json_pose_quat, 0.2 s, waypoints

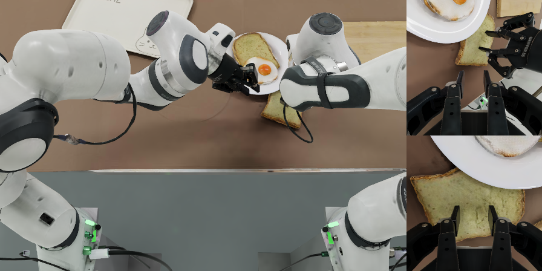R 356 -231 34, 2 3 -100, 81 -58 0, 40. L 335 -108 118, -5 -67 -74, -6 -74 67, 31. Camera -211 16 1063, 40 1 -92, 0 -100 -1
{"right": {"position": [0.356, -0.231, 0.034], "rotation": [0.006, -0.890, -0.456, -0.017], "gripper": 0.040}, "left": {"position": [0.335, -0.108, 0.118], "rotation": [0.359, 0.933, -0.038, -0.014], "gripper": 0.031}}

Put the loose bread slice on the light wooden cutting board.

{"right": {"position": [0.360, -0.229, 0.028], "rotation": [0.006, -0.890, -0.457, -0.012]}, "left": {"gripper": 0.030}}
